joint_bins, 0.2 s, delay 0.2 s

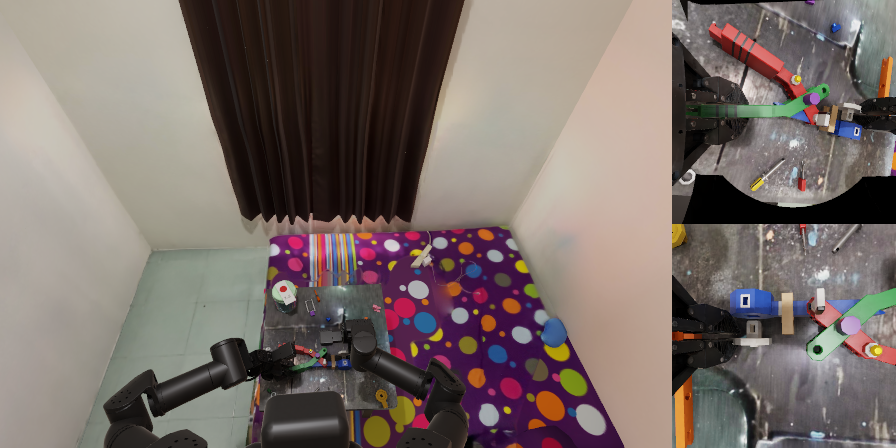R joints -45 -34 69 -100 34 58 83, 431 -142 21, -1 0 -100, 100 5 -1, 8. L joints -44 53 -71 -119 37 54 -18, 364 82 29, 16 -48 -86, -96 -29 -1, 16. Camera -40 -46 1335, 65 -2 -76, 0 -100 2

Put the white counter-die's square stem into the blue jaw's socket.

130 126 129 123 129 131 129 0 128 128 128 128 128 128 128 0
